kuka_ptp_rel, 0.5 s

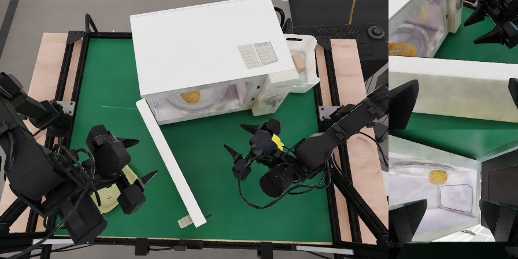R joints 39 92 46 -13 64 56, -73 -117 138, 57 74 -36, -79 61 0, 75. L joints -47 107 110 -82 -54 -77, -177 111 292, 46 -67 -58, -82 -57 1, 79. Camera -314 -8 886, 33 1 -94, 2 -100 -1

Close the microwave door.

R: PTP_REL {A1 16.70, A2 -37.35, A3 -12.85, A4 -9.70, A5 -10.33, A6 -18.06}
R: GRIP(75.5)
L: GRIP(79.5)
